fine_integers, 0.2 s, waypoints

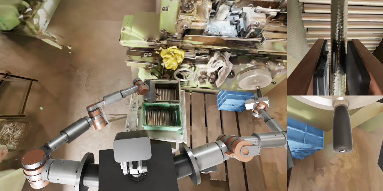R 432 -969 36, 63 -57 -52, -17 -76 62, 67. L 498 -169 123, 7 -47 -88, 99 -6 12, 12. Camera -108 -32 1304, 46 -3 -89, -10 -99 -2
43173,-96850,3599,22671,952,8993,6713,49798,-16852,12271,19975,18245,-3760,1238

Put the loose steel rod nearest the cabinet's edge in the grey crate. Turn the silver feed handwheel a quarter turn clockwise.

43173,-96850,3599,22671,952,8993,6802,49793,-16849,12260,19977,18246,-3760,2421
